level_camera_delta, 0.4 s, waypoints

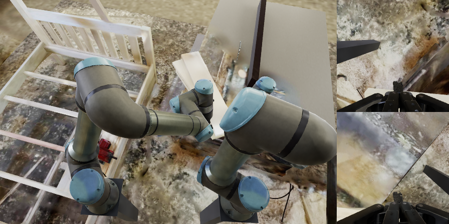R 360 951 547, -15 99 1, 30 5 -95, 0. L 200 958 502, 17 98 -12, -29 17 94, 1. Camera 987, 0 85 53, 100 0 0

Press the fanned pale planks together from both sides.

R487496500500500500500 L500497500500500500499
